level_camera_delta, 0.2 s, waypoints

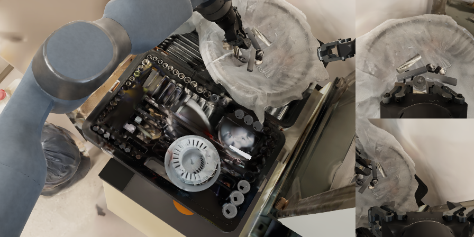R 456 639 417, 24 84 49, 92 -36 17, 103. L 303 826 521, 61 79 3, 5 -1 -100, 26. Camera 870, 14 93 34, 99 -15 0

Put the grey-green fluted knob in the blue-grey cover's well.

R500500500500500500500 L498471493500501500490
